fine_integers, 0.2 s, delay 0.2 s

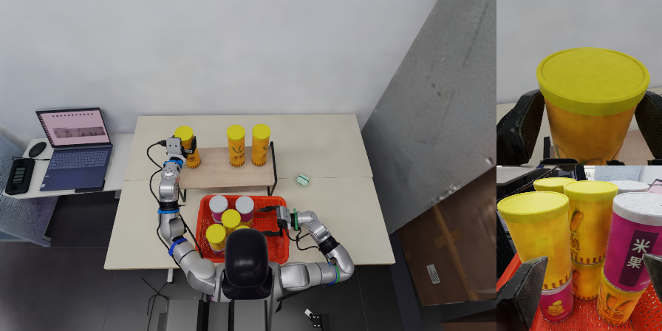R 205 -51 188, 2 99 -17, 100 -1 1, 76. L 494 226 327, 98 -19 -7, -19 -98 0, 67. Camera -129 11 1174, 50 -2 -86, -3 -100 1
20501,-5067,18767,-13376,-13337,-11457,7622,49405,22561,32703,21965,-2104,20544,6730

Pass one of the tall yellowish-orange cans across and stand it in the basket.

25353,-6125,20910,-13740,-13041,-11582,7554,49082,22458,33981,21792,-2239,20580,5376
